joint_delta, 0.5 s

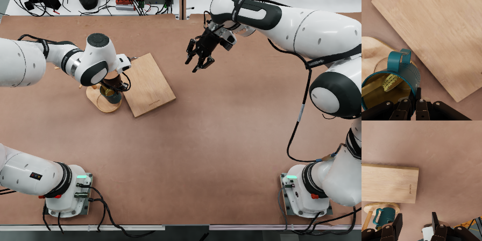R joints 39 29 -6 -93 48 111 65, 467 -24 233, -37 52 -77, -81 -58 0, 50. L joints -17 3 -11 -143 10 142 -24, 402 327 122, -1 9 -100, -23 -97 -9, 6. Camera -93 14 1041, 35 1 -94, 0 -100 -1

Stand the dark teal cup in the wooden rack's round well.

R500500500500500500502499 L518476518449516543483494
